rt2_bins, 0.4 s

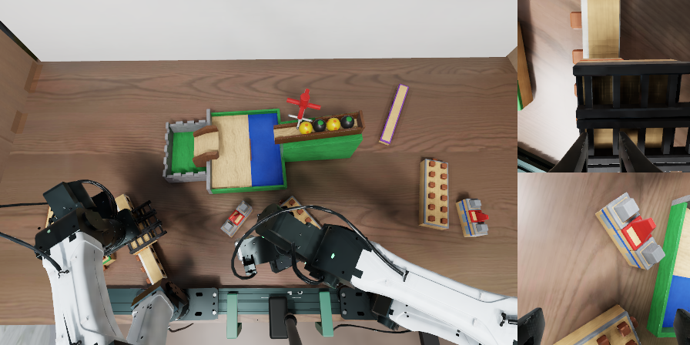R 151 30 144, 24 43 -87, 90 24 37, 77. L 161 365 116, 15 10 -98, 53 -85 -1, 19. Camera 60 37 806, 34 2 -94, 0 -100 -2

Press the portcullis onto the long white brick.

0 128 128 128 128 128 128 38 128 127 124 124 131 128 241
